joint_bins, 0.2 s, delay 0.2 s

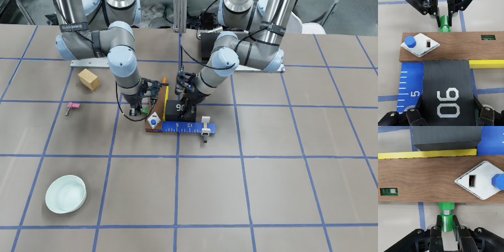R joints 101 -80 130 -136 -89 -76, 361 -159 22, -12 1 -99, 99 -5 -12, 21. L joints -106 -106 -130 -28 65 77, 370 10 38, -2 -42 -91, -100 6 0, 71. Camera 891 -2 803, -51 5 -86, 1 100 5

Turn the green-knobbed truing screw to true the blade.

127 131 124 133 129 127 104 128 128 128 128 128 128 90
